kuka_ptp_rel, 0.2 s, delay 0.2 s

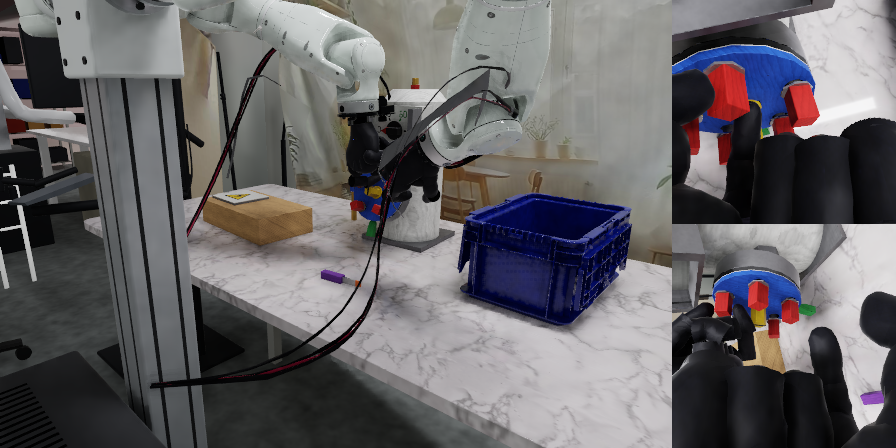R joints 24 -35 -67 -100 -97 18 -39, 425 -198 172, 57 4 -82, 6 -100 0, 23, tips -15 -141 196, -4 -165 189, -30 -138 94, -13 -136 83, 2 -128 80. L joints -7 -90 29 -71 129 -46 48, 510 -34 193, 84 31 -44, -29 -43 -86, 24, tips -32 151 185, -21 172 180, -29 139 86, -18 136 76, 1 130 70. Camera -291 -662 371, 70 65 -29, 68 -73 0

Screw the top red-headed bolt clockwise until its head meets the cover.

R: GRIP(25.8)
L: PTP_REL {A1 -0.32, A2 0.65, A3 -0.54, A4 -2.40, A5 -0.46, A6 -1.48, A7 -1.15}
L: GRIP(29.2)
L: SET_thumb({thumb_x -0.9, thumb_y -0.9, thumb_z 0.5})
L: SET_index({index_x -0.6, index_y 1.0, index_z 0.6})
